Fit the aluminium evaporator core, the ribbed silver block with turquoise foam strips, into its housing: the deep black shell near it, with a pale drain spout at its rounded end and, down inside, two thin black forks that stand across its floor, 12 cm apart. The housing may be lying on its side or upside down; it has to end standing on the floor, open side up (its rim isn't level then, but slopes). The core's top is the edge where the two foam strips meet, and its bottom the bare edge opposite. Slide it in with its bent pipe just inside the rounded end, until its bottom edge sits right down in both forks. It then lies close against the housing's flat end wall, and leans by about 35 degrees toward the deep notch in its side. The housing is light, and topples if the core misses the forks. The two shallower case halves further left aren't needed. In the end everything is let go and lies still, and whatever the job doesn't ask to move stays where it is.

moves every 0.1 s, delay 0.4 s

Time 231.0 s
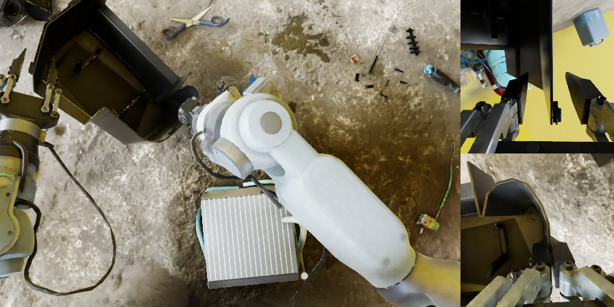C580 R492667290463589525563544436003e585605208 L436634307499528596410459511039e386537229

Re503496505 L500490479500502503500
Re504496506 L498489485500505507509e484495475
L497483485502509513509e479490464
R498501502503494497497 L494480483502509514512
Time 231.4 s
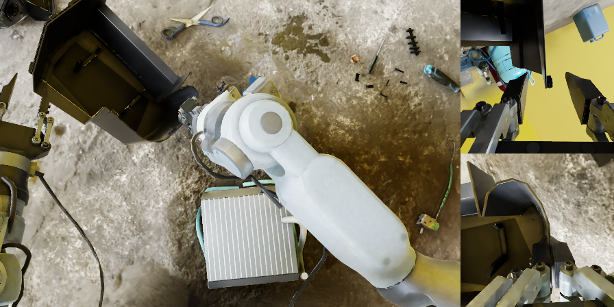C580 R492667290463589525563544436003e585605208 L436629293501528596412454514039e378537220

R496500505507487495497 L496481483501510515508
R495499508509485495497 L495484483501510515510
R497500508509486494497 L495487483501509514507e485489455
R498501508509486494497 L495494483501509514509e488493459
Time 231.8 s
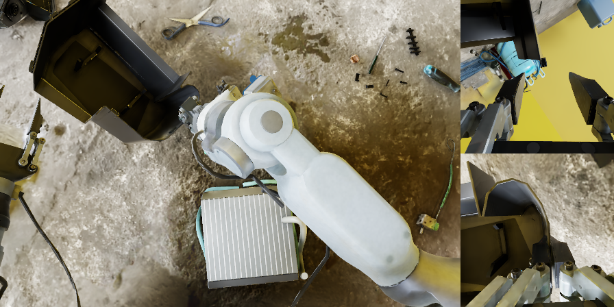C580 R492667290464590526565544439003e586604210 L436623287508527596423441522049e371534208

R496501507509485494497 L494499484502509514507
R498501507509485494497 L494507484502509515510
R498501507509486494497 L493512484501509515507
R498501508509486494497 L493518483501509515509e507487526
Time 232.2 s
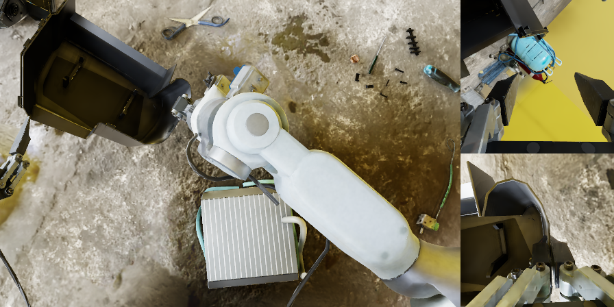C580 R489666293465589530580545461003e587601214 L435618280517527595442425532060e366528194

R497501508509485494497 L492521484502509515507e515486554
R498501508509486494497 L497526482500511516510
R499501508509486494497 L496528480500511516507
R499501507509486494497 L496525481501511516509e521504548
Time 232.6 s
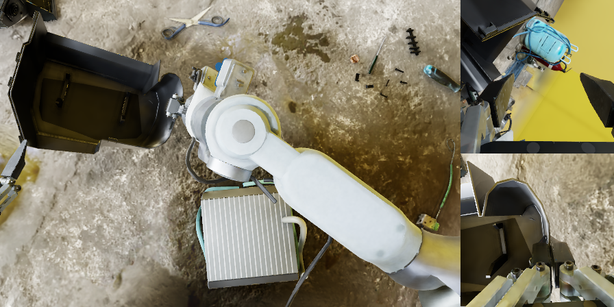C580 R487666296465587535590542486003e588598218 L432621273524528593464413535070e366526191

R499501508509486494497 L496526481500511516507
R499501508509486494497 L496526481500511516510
R499501508509486494497 L496525481501511515507
R499501508509486494497e507476521 L497525481501511515509
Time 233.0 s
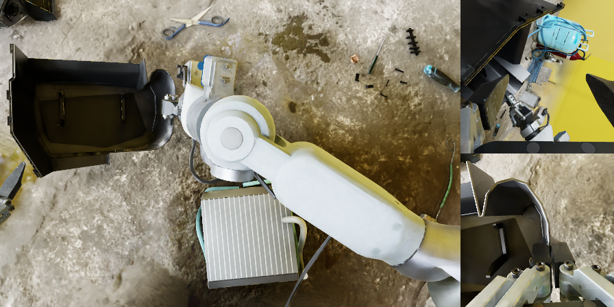C580 R486666300464585539593534511003e590595222 L431631266531532590491407536080e373524210

R499501508509486494497e506473523 L496525481501511516507
R501500511510485493497 L497524482501511515510
R502501510509486493497 L496524482501510515507
R501502509509486494497 L498514488501506509500
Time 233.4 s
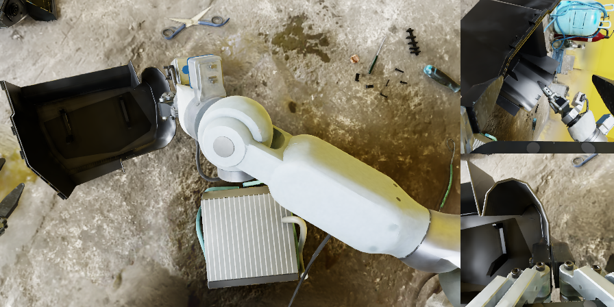C580 R483665302462582542591524535003e591590227 L429641259537538585518408534091e380528222

R501501510509486494497e501475518 L500504495
R502502510509486493497e500473520 Le506501507
R502500512510486493497 Le506501507
R500500511509487494497
